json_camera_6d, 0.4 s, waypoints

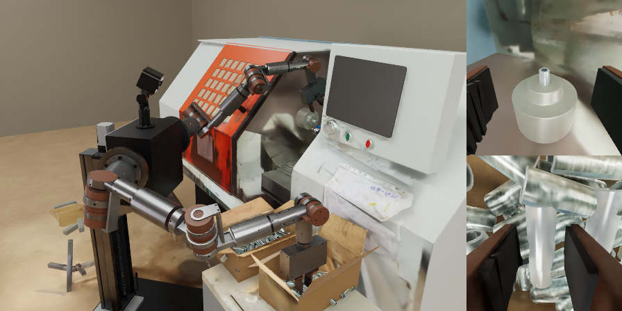R 216 398 1173, 6 94 35, 86 -22 46, 27. L 446 -262 2049, 29 71 64, -79 56 -26, 58. Base. Head 16 28. Camera 832, 0 -94 -34
{"right": {"position": [0.216, 0.398, 1.173], "rotation": [-0.509, -0.271, 0.817, 0.859, -0.224, 0.461], "gripper": 0.027}, "left": {"position": [0.446, -0.262, 2.049], "rotation": [0.538, 0.426, -0.727, -0.790, 0.556, -0.259], "gripper": 0.058}, "base": [0.000, 0.000, 0.000], "head": [0.280, 0.488]}

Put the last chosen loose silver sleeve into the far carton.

{"right": {"position": [0.213, 0.380, 1.165], "rotation": [-0.508, -0.269, 0.818, 0.860, -0.214, 0.464], "gripper": 0.026}, "left": {"position": [0.446, -0.262, 2.049], "rotation": [0.537, 0.426, -0.728, -0.791, 0.555, -0.259], "gripper": 0.058}, "base": [0.000, 0.000, 0.000], "head": [0.279, 0.487]}
